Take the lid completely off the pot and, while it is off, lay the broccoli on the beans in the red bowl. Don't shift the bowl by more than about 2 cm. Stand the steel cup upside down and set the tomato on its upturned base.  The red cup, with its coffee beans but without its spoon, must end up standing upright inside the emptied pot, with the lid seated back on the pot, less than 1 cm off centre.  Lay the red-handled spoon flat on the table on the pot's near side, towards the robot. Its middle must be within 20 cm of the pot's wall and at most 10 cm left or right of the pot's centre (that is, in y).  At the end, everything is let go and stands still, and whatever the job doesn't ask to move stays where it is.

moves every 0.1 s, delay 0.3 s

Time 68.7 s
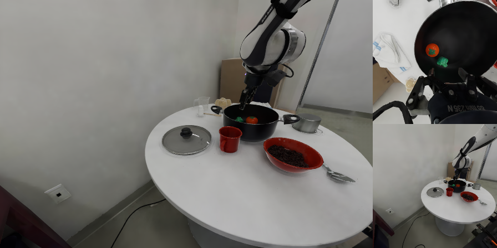C529 R572564405493598519431509428076e593443291

R501499498
R501499498
R501499498
R501499498
R501499498
R501499498
R501499498
R501499499
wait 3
R499508501
R498518503
R496532507
R494545510
R494542513
R492544516
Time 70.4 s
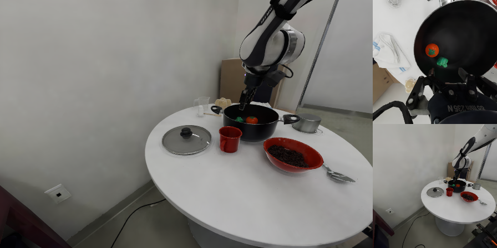C529 R572566404493598517431508428076e593445292

R491544518502500502500
R491540518503500502500
R492537517503500502500
R494531516503500501500
R494527514503500501500
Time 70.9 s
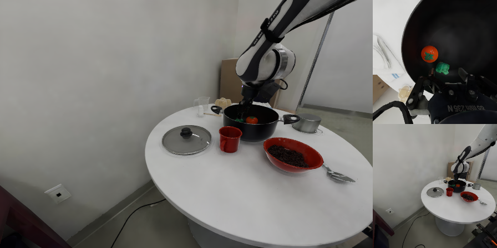C529 R570580405493599515430507428076e591453297

R495519513503500501500
R495512511503500502500
R495508509503500502500
R496505508
R496505507
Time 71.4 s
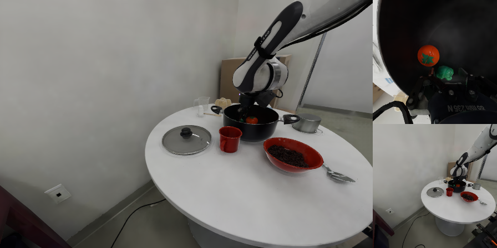C529 R570588408494599516430507429076e590459301

R496506506
R497506505502500501460
R498505503501500500460
R499503502500500500460
R499500501500500500460
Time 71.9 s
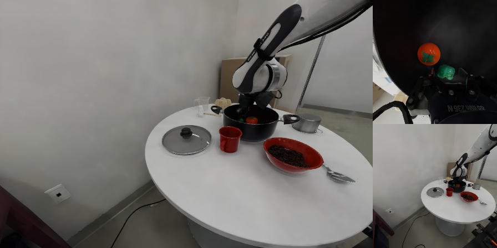C529 R569589409492598518430507429072e591460301

R500499500500500500460
R500500499500500500460
R501499499500500500460
R501499499
R500499499
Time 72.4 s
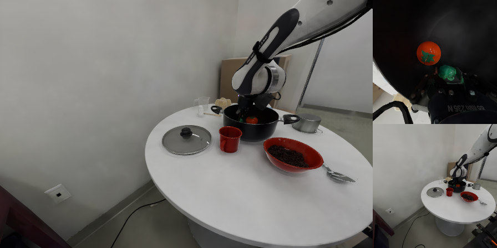C529 R569589410492598518430508429055e591461302

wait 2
R501490497
R502480495
R503464492
R504450488
R505438484
R506431480497500499490
R507434480496500499490
R507439480496500498490
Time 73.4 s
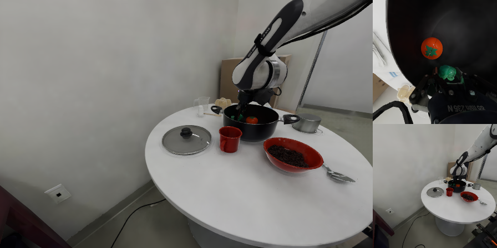C529 R568580412491597521430509429055e591456299

R508460481497500497490
R508479482497500497490
R508493483497500497490
R508500485497500496490
R508500487498500496490
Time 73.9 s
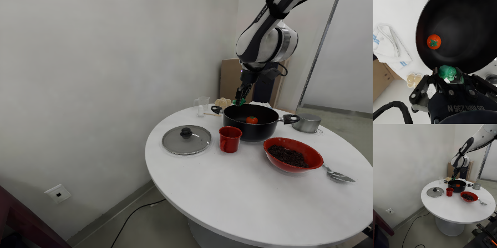C529 R568560411489597520430507429055e593446293

R507498488498500497490
R506496490498500497490
R504495492
R502495495
R500497498
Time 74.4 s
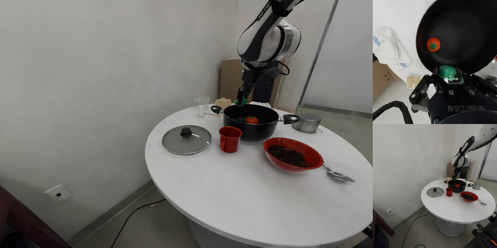C529 R569561408491598518431507428055e593445292

hold
R499502501
R500503502
R500502502
R500502502
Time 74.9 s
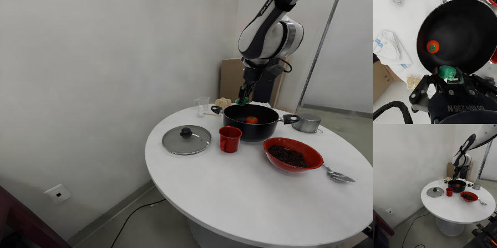C529 R570559406493598517431507428055e593443290

R500502503
R499502503
R499502503
R499502503
R499502503
R499502503
R499501503
R499501503
R499500503
R499500503
R500499503
R500500502
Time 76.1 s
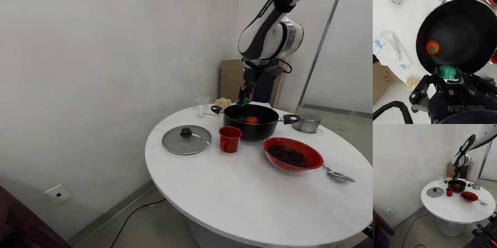C529 R570560406493598517431507428055e593443290

hold
hold
hold
hold
hold
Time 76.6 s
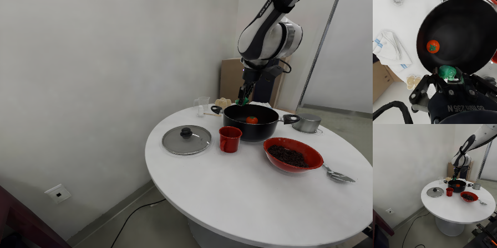C529 R570560407493598517431507428055e593443290

R501486497500502500490
R501474495499504500490
R505469481498507500490
R508468464496508500490
R509472455495507499490
R511479444495507499490
R512483438495507499490
R513486433495507500490
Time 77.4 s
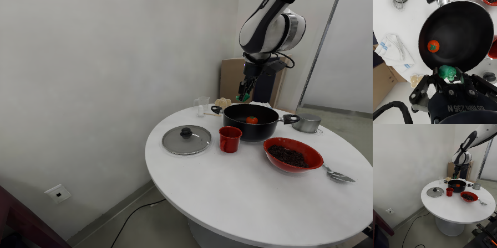C529 R571553405493598517426507434055e594439287

R511488443496505500490
R511489442497506500490
R512490441497506500490
R512492440497507500490
R512494438498507500490
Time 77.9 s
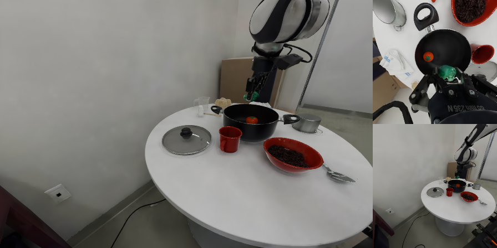C529 R574549390495599513420504440055e596431277

R512496437498507500490
R511498436498507500490
R511505437498508500490
R510510439498508501490
R509513444498507501490
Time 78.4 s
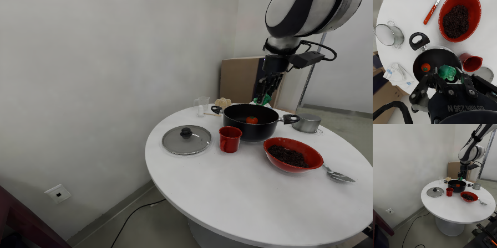C529 R578549373497600509415503447055e598424267

R509519447498507501490
R508523450498507500490
R508525453498507500490
R507528455498507500490
R507530457498508501490
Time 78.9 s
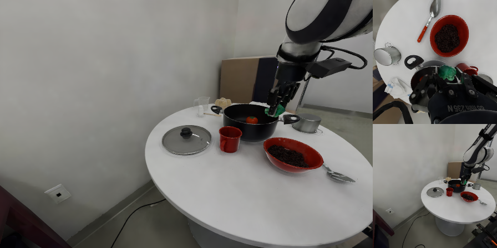C529 R582556357498600505410501455055e601421261

R507530460498508501490
R505534466498508501490
R503535473498507501490
R501534479498507501490
R500529484498506500490
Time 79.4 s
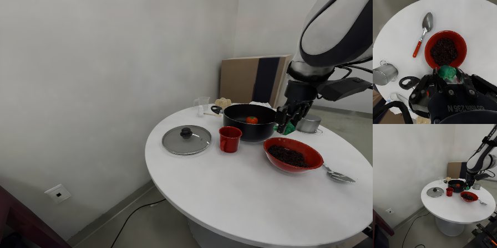C529 R585568344499600502407500464055e600421262

R498524488498505500490
R497520491499504501490
R497516493499504501490
R496514495500503501490
R496512496
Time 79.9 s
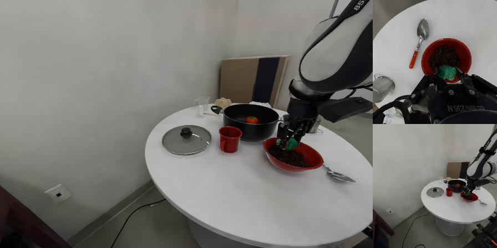C529 R586578339500600499405500470055e598424267

R495508497
R495508497
R496508497
R496509497
R497507497
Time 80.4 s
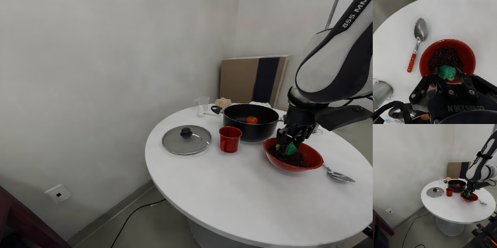C529 R586582339500600499404500471055e596426271

R497506497
R497505497
R497505497
R497505497499501501524
R497505497499501501524
R497505497499500501524
